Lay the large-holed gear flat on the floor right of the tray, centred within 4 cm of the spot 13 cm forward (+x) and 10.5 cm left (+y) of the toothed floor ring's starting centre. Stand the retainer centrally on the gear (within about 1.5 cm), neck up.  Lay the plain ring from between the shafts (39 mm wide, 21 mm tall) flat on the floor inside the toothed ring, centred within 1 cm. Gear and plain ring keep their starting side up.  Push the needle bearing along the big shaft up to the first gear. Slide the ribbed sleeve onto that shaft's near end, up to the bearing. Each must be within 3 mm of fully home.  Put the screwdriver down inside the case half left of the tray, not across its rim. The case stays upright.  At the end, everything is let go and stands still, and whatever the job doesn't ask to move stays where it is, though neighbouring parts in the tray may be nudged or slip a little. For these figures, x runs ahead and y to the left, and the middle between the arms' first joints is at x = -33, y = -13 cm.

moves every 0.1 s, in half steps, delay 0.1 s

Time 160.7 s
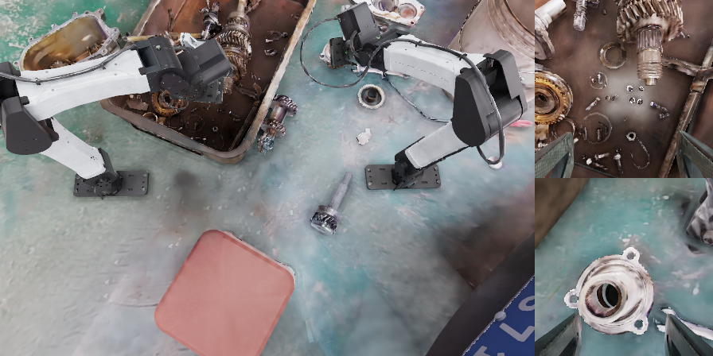C574 R552699399494577563599497513058 L461685361503589545599502489074

R492390442514504509500
R494400452514506509500
R494430475512506510500
R494452493510506510500
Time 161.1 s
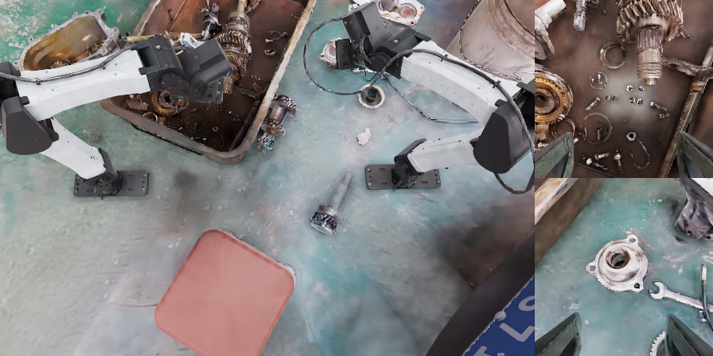C574 R553687388493576565599497514058 L461685361503589545599502489074

R494468501508504509500
R492474502506504507500
R492472502508502507500
R492472502507502505500
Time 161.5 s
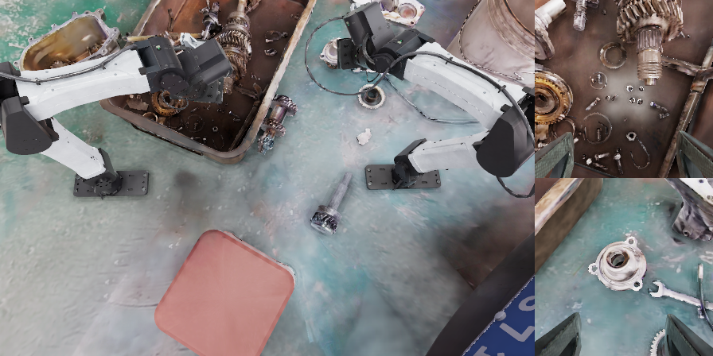C574 R553685388493575566599498513058 L461685361503589545599502489074

R492476502507502505500
R497482503
R500492500
hold
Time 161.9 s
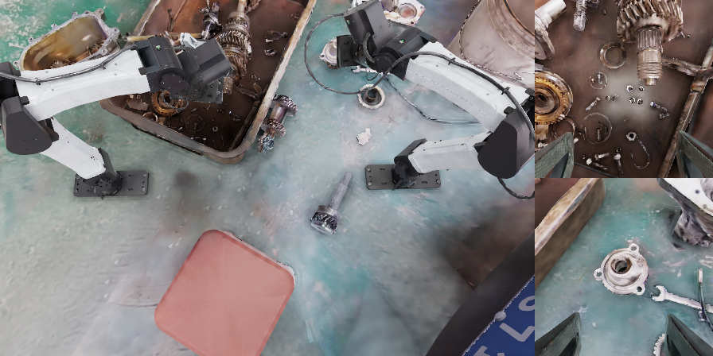C574 R552682388492573568599500512058 L461685361503589545599502489074

hold
hold
hold
hold
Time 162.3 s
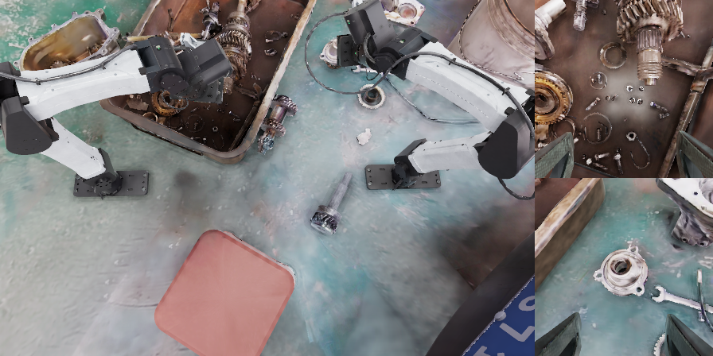C574 R552682388492573568599500511058 L461685361503589545599502489074

hold
hold
hold
hold
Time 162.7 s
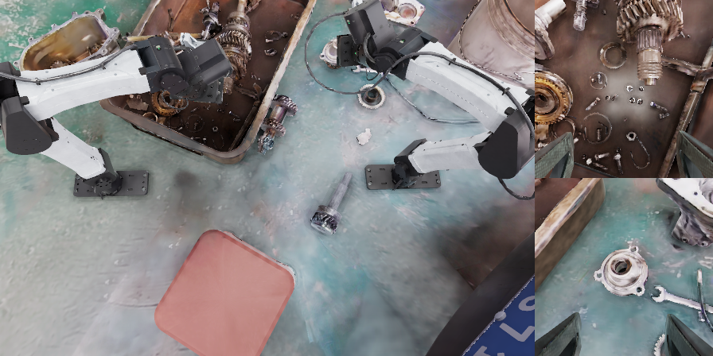C574 R552682388492573568599500511058 L461685361503589545599502489074

hold
hold
hold
hold
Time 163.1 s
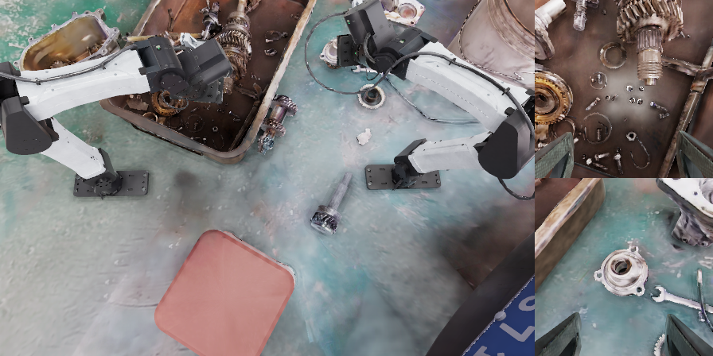C574 R552682388492573568599500511058 L461685361503589545599502489074

done
